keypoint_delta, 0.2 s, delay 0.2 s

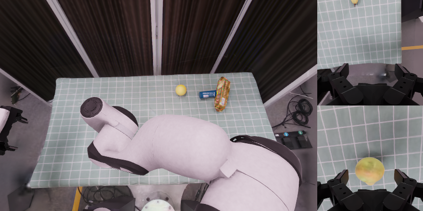R -203 788 206, -2 100 2, -7 1 -100, 85. L -481 581 150, -1 100 1, -9 1 -100, 85. Camera 889, 0 91 41, 100 0 0

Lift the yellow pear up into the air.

R495508507505502493504499502 L500500500
